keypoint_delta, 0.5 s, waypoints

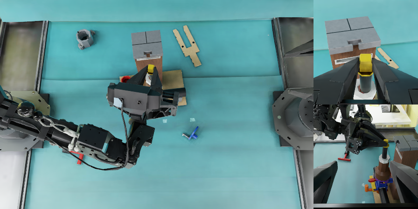R 227 380 159, -99 14 1, 1 1 100, 60. L -26 508 221, 19 23 96, 98 -5 -18, 13. Camera 784, -2 96 26, 100 2 0

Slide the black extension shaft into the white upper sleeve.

R500500500500500496500500505 L500506503485500503511499498
